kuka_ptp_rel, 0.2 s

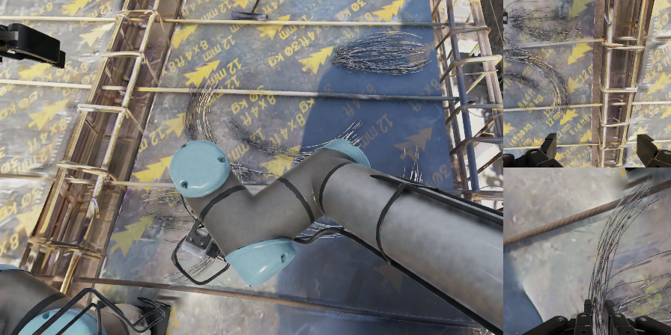R joints 134 -80 122 -130 -90 63, 242 108 73, -1 -1 -100, 33 95 -1, 16. L joints 72 -127 113 -102 -81 -15, 370 366 423, 46 2 -89, 1 100 3, 87. Camera 79 1 767, 41 10 -91, 13 -99 -6

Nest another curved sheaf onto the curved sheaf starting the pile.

R: PTP_REL {A1 -0.08, A2 0.03, A3 0.03, A4 -0.05, A5 0.00, A6 -0.08}
R: GRIP(0.4)
